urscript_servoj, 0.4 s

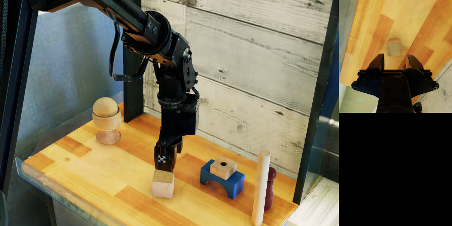R joints 16 28 10 3 50 77, 341 98 70, 0 1 -100, 89 46 0, 43. Camera -85 -266 508, 63 54 -55, 65 -76 0
servoj([0.2771, 0.4972, 0.1827, 0.0497, 0.8696, 1.3359])
rq_move(60)

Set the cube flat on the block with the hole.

servoj([0.2948, 0.5126, 0.2071, 0.0479, 0.8307, 1.2967])
rq_move(55)
